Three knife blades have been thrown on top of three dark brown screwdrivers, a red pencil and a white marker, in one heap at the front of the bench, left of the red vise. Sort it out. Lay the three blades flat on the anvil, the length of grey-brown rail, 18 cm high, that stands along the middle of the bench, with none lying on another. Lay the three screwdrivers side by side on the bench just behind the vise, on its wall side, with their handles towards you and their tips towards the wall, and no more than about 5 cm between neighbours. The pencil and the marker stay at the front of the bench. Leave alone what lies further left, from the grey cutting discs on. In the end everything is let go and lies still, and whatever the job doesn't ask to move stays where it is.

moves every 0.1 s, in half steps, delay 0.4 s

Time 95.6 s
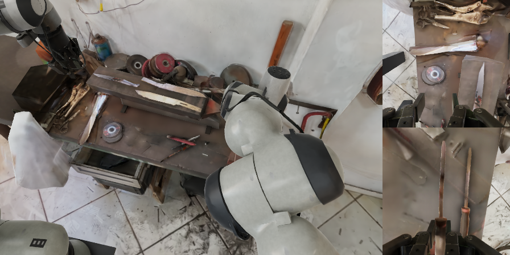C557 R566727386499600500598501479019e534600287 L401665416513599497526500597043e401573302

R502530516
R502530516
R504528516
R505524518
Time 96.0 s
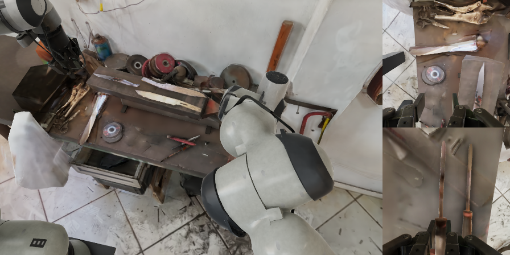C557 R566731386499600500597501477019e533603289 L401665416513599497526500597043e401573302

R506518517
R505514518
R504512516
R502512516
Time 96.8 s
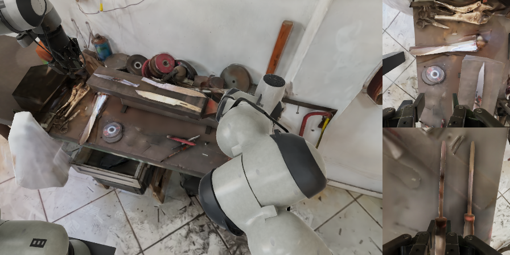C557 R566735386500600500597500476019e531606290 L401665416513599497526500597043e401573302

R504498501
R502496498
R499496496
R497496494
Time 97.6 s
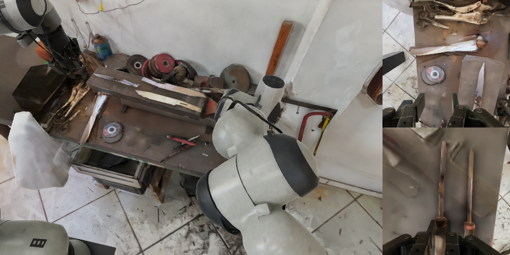C557 R567736389501600502597500476019e530609291 L401665416513599497526500597043e401573302

R501500492
R501500492
R501500492
R499500494
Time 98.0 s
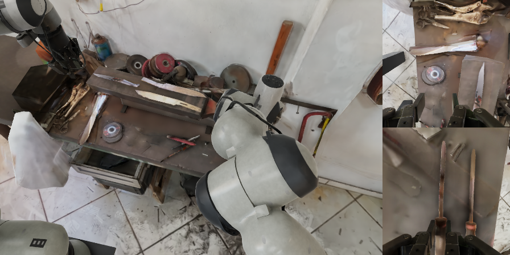C557 R566736389501600502597499476019e530609291 L401665416513599497526500597043e401573302

R497498496
hold
hold
hold
hold
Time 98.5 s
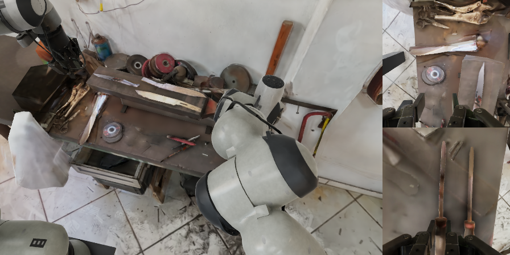C557 R567736388501600502597499476019e530609291 L401665416513599497526500597043e401573302

R500498500500500502514
R500498500500500502512
R500498500500500502512
hold
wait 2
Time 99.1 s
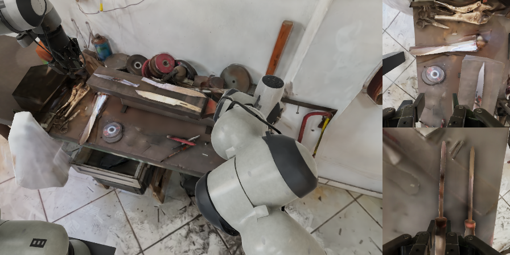C557 R566736388501600502597499476023e530609291 L401665416513599497526500597043e401573302

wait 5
R498486498
R498472498
R496444499500492500500
R498422498500484500500
R495408491497468496500
R490406483497456494500
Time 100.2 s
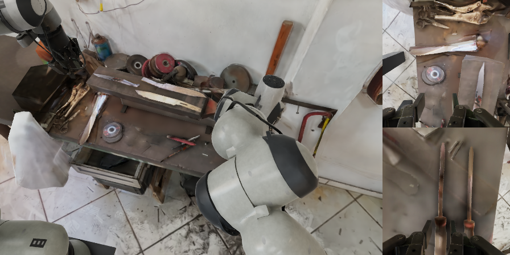C557 R567736388501600502597500476031e530608291 L401665416513599497526500597043e401573302

R478414473497448494500
R469422466497446492500
R458436458497444492500
R449448455499444492500
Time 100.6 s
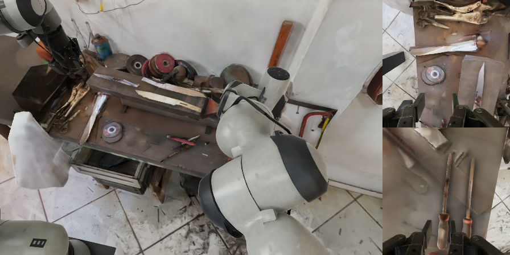C557 R566726390499600503599502485031e531603288 L401665416513599497526500597043e401573302

R441462452499442492500e490460441
R438472450499442490500e488466443
R441480452500442488500
R441484454500442488500
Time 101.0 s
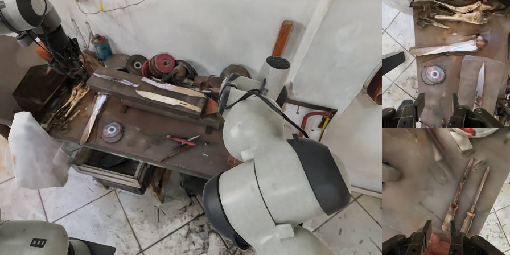C557 R561715387498600503599502511031e533596282 L401665416513599497526500597043e401573302

R441486458503442490500
R444484461503442490500
R442484464505442491500
R439484468505442491500
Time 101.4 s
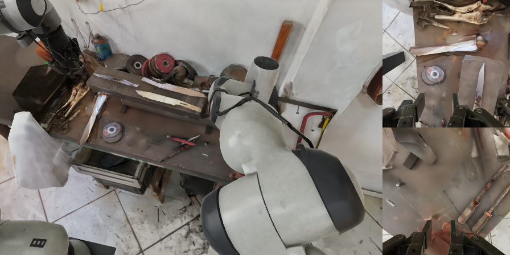C557 R550711380498600501592502539031e532590274 L401665416513599497526500597043e401573302

R434488473505442491500
R430492478505442491500
R427498484505442493500
R426502490505442493500
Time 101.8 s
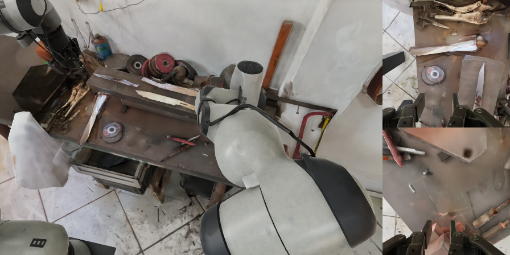C557 R539710374499600500577501564031e532587269 L401665416513599497526500597043e401573302

R427506496507442493500e484506488
R426506502507440491500e479510491
R423506511507440491500
R422510519507440491500
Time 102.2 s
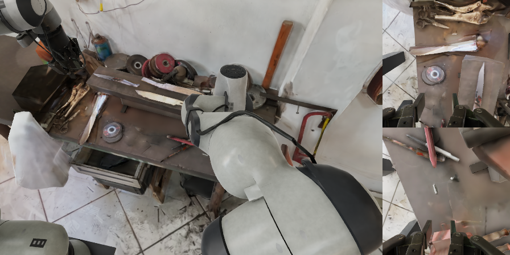C557 R528709369499600499556501583031e532585265 L401665416513599497526500597043e401573302

R423512525507442489500
R426516531508442489500
R428522536508442487500
R429528540508442487500
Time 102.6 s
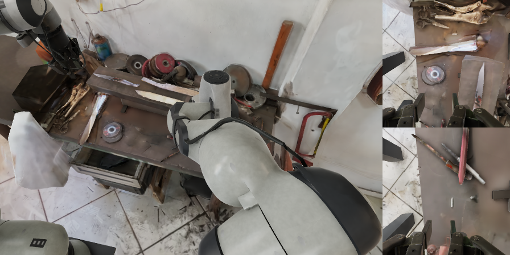C557 R516711365498600499530502595031e530585263 L401665416513599497526500597043e401573302

R429532542508442485500
R427534543508442485500
R449530542508458485500
R453528539508460487500
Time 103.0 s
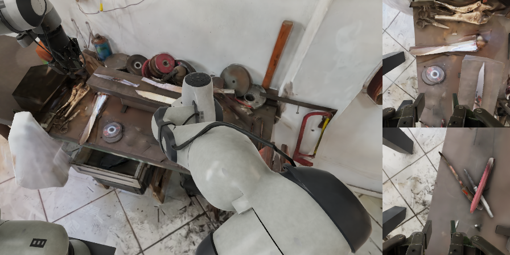C557 R504711364497600499502501600031e529586264 L401665416513599497526500597043e401573302

R459526536506462487500
R458524534506464487500e462546518
R467520535507474489500e466542515
R470520533507476489500
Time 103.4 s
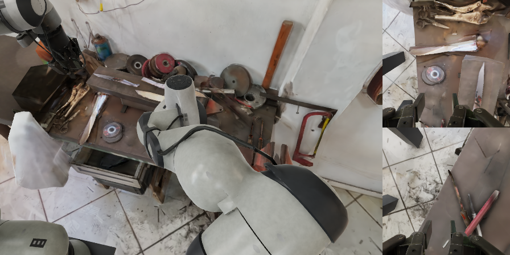C557 R493714365499600499477500597031e525590265 L401665416513599497526500597043e401573302

R472520528505478489500
R471518526505480489500
R471518524503482490500
R471518526503482490500
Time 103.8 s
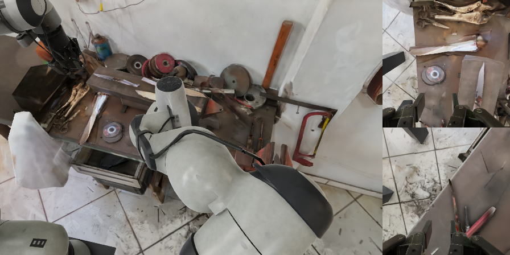C557 R488715366500600500462499593031e523592266 L401665416513599497526500597043e401573302

R473518526505482489500
R476518528505484489500
R482518527505486489500
R488516526505490489500
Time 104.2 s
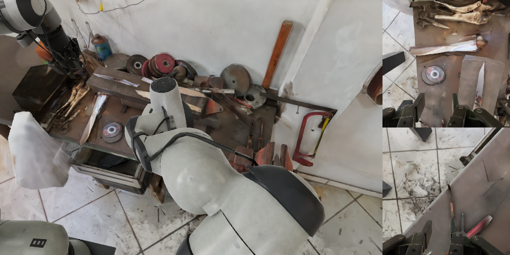C557 R485716366500600500455500589031e521594266 L401665416513599497526500597043e401573302

R494514527505494489500
R498514527505496491500
R498512527505496491500
R497512525505496491500
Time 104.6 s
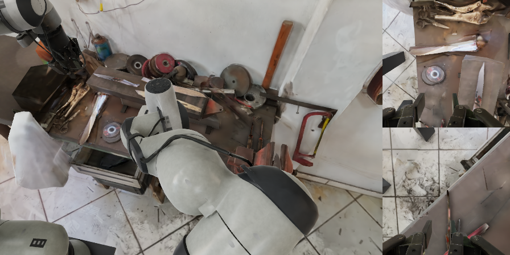C557 R482717366500600501449500586031e520595267 L401665416513599497526500597043e401573302

R495512523503496492500
R492510517503498493500
R493506511
R495500505
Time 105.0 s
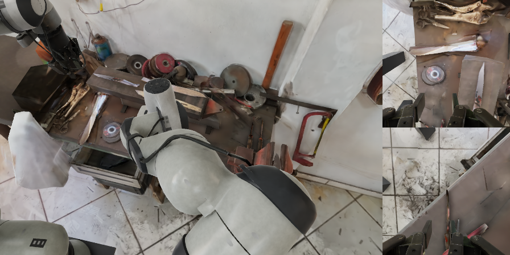C557 R482717367501600501448500585031e520596267 L401665416513599497526500597043e401573302

R498496500
R499492496
R501492496
R503492495
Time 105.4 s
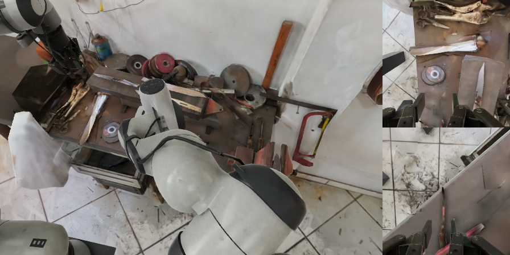C557 R481719369505600503446500584031e518599269 L401665416513599497526500597043e401573302

R503494495
R503494493
R503494493
R503494493
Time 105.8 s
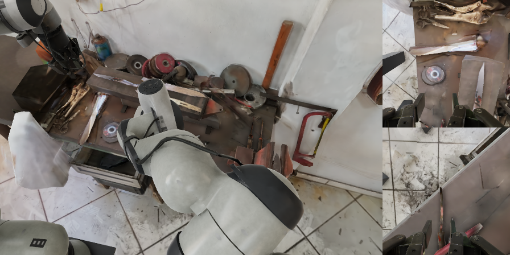C557 R481720370505600503447500585031e518600269 L401665416513599497526500597043e401573302

R503494493
R503494493
R503496493
R505498495
R505502495
R503502495
hold
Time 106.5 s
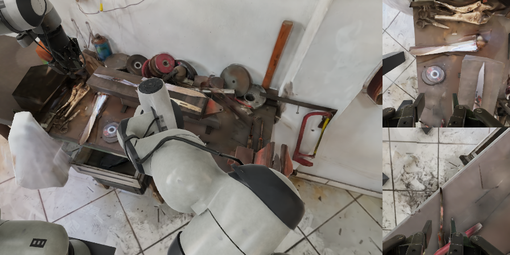C557 R480719370505600503447500585031e518599269 L401665416513599497526500597043e401573302

hold
hold
hold
R498530502502500500491
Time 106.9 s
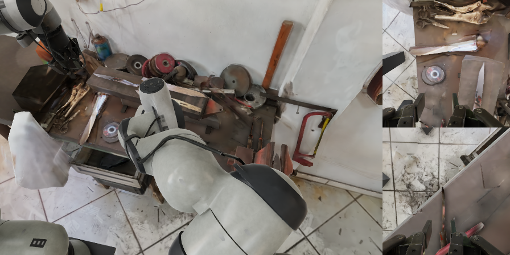C557 R481719369505600502447501585031e518599269 L401665416513599497526500597043e401573302

R498554502502500500491
R499558504502500500491
R497568508
R494570515
R495570519
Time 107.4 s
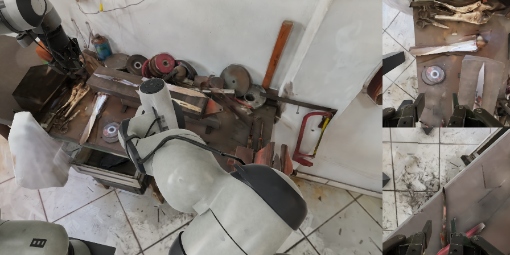C557 R482719369505600502447501585026e518599269 L401665416513599497526500597043e401573302

R493566521
R491560521
R489552522501504506500
R485546522501502506500
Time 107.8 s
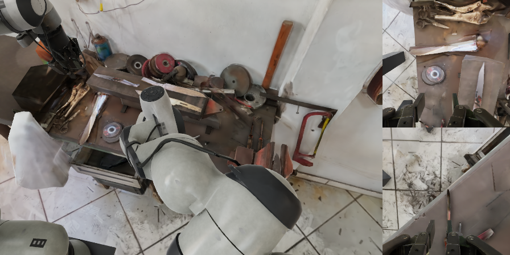C557 R483725367506600502447502584021e517600269 L401665416513599497526500597043e401573302

R485544522501502506500
R483544523503502508500
R481544525503502508500
R483540525503502506500e478542513
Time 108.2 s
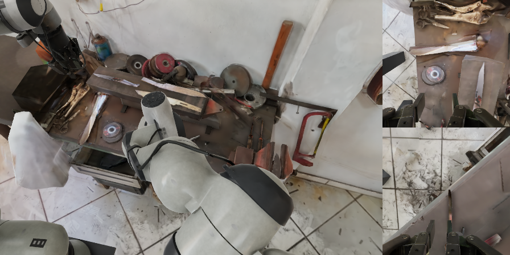C557 R484731367508600502447503585021e516603270 L401665416513599497526500597043e401573302

R483536523e479538511
R483530523
R483524525
R484522527503498506500
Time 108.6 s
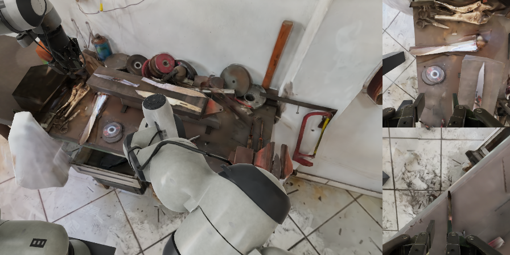C557 R484733367507600502448502585021e515604271 L401665416513599497526500597043e401573302

R482522527503498506500
R487522524
R495520519
R500516512
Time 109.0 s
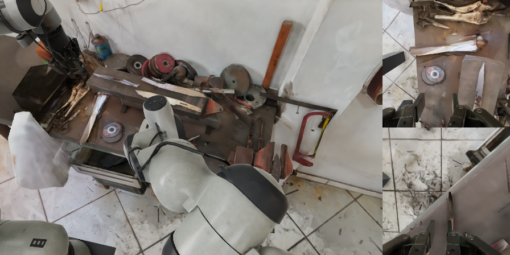C557 R483734366506600502448502586021e515605271 L401665416513599497526500597043e401573302

R501508506
hold
R501498496
R503498493
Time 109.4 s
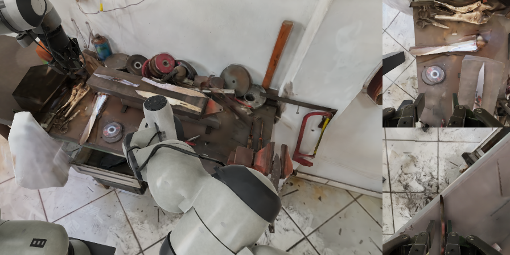C557 R482737369505600503447500585021e513608272 L401665416513599497526500597043e401573302

R501498494
R501498494
R501498494
R501498494
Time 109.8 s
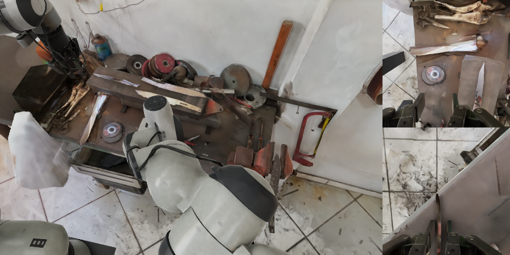C557 R482737370505600503447500585021e513609273 L401665416513599497526500597043e401573302

R501498494
R501498494
R501498494
R501498494
R501498494
R501498494
R501498494
R501498494
R501498494498500500478
R501498494498500500478
R501498494498500500479
R499498496500500500494
R499498496500500500494
R500498498500500500494
hold
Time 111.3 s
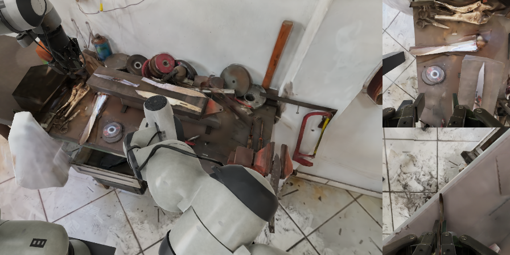C557 R482737370505600503448500585006e513609273 L401665416513599497526500597043e401573302

hold
hold
hold
hold
